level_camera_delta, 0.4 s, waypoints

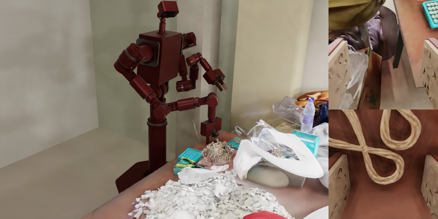R 276 851 1759, 1 100 0, -72 1 -69, 38. L 388 603 2059, 53 64 -56, -73 0 -69, 37. Base. Head -34 57. Camera 863, 0 34 94, 100 0 0

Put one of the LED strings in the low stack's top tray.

R500500499500500500462 L500500500500500500499 B500500499 E501500
